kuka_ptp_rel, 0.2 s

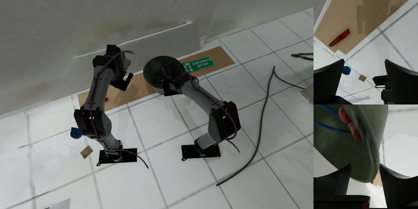R joints 28 86 68 -41 12 108, 348 -48 165, 54 6 -84, -83 -9 -55, 61. L joints -7 93 95 -74 -5 19, 324 213 215, 32 4 -95, -41 -89 -18, 87. Camera -173 11 945, 46 -1 -89, -6 -100 -2

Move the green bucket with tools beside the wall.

R: PTP_REL {A1 -0.51, A2 1.83, A3 -0.97, A4 2.82, A5 -0.23, A6 -0.26}
R: GRIP(58.2)
